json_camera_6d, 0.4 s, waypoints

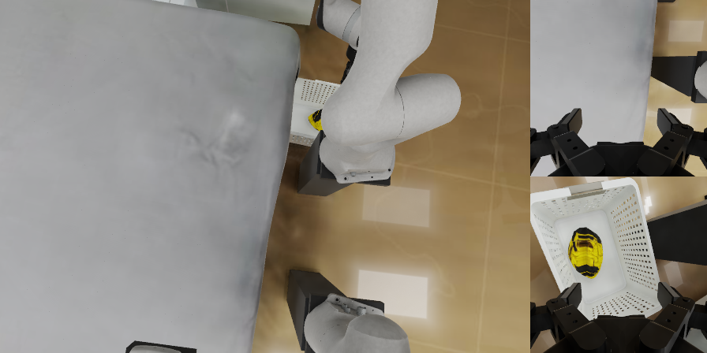R 300 -351 1098, -7 50 86, -46 75 -48, 85. L -146 335 541, 3 15 99, 99 11 -4, 85. Camera 1455, 0 -16 -99
{"right": {"position": [0.300, -0.351, 1.098], "rotation": [0.886, 0.430, -0.176, -0.459, 0.751, -0.475], "gripper": 0.085}, "left": {"position": [-0.146, 0.335, 0.541], "rotation": [0.111, -0.982, 0.151, 0.993, 0.105, -0.044], "gripper": 0.085}}

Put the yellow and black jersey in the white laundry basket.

{"right": {"position": [0.297, -0.362, 1.057], "rotation": [0.884, 0.427, -0.189, -0.463, 0.749, -0.474], "gripper": 0.085}, "left": {"position": [-0.146, 0.335, 0.541], "rotation": [0.111, -0.982, 0.151, 0.993, 0.105, -0.044], "gripper": 0.085}}
